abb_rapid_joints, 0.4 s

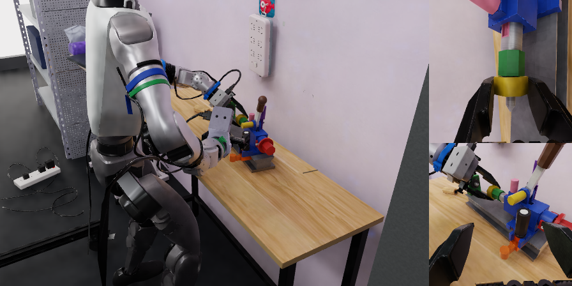R joints -13 -44 63 16 35 -39 2, 241 -45 119, 64 75 -17, 76 -65 0, 78. L joints -23 21 -13 28 45 -21 -29, 329 99 83, 61 -52 -59, -72 -6 -69, 33. Camera -87 -875 585, 28 83 -48, 95 -32 0
T_ROB_R: MoveAbsJ [-13.4,-44.0,63.4,16.2,35.1,-38.8,1.6], vmax, fine, tool0;
T_ROB_R: g_MoveTo 78.4;
T_ROB_L: MoveAbsJ [-22.8,20.7,-12.7,28.2,44.6,-20.9,-28.9], vmax, fine, tool0;
T_ROB_L: g_MoveTo 32.9;

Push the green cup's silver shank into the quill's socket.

T_ROB_R: g_MoveTo 79.1;
T_ROB_L: MoveAbsJ [-22.8,20.7,-12.9,28.4,44.6,-21.5,-28.9], vmax, fine, tool0;
T_ROB_L: g_MoveTo 43.2;
